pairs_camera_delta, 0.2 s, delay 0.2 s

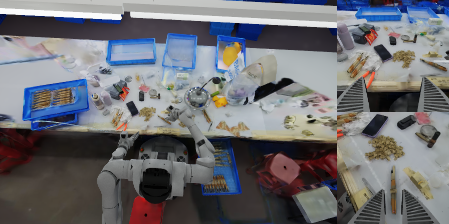R -9 46 1657, -42 13 90, 60 -71 38, 37. L -301 163 1463, 5 -38 92, 100 4 -3, 118. Camera 1609, 2 -46 -89

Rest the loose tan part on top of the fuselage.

done
